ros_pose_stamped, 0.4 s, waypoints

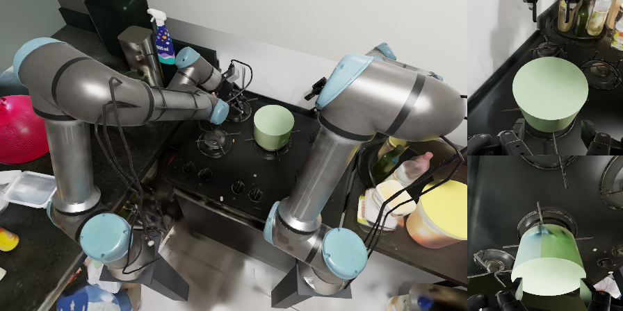R 578 -282 229, -6 64 -77, -100 -9 0, 71. L 556 -33 226, 5 -64 -76, -100 -9 0, 70. Camera -189 -38 1030, 54 4 -84, 6 -100 0
right_pose: {position: {x: 0.5782, y: -0.2821, z: 0.2291}, orientation: {x: -0.693, y: 0.635, z: 0.253, w: 0.231}}
right_gripper: {position: 0.0707}
left_pose: {position: {x: 0.5561, y: -0.0335, z: 0.2256}, orientation: {x: 0.693, y: -0.634, z: 0.252, w: 0.233}}
left_gripper: {position: 0.0704}

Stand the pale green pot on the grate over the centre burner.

finished: true
